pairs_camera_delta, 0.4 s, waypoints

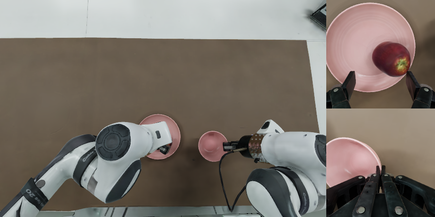R 255 148 655, -24 17 96, 97 -4 25, 4. L -30 127 638, 19 18 96, 87 42 -26, 76. Camera 759, 2 -15 -99

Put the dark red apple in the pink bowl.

R: position x=+0 y=+1 z=+0 rotation rx=+0.0 ry=+0.0 rz=+0.0 grip=-4 | L: position x=+41 y=+0 z=+7 rotation rx=+2.6 ry=-11.0 rz=+10.5 grip=+7
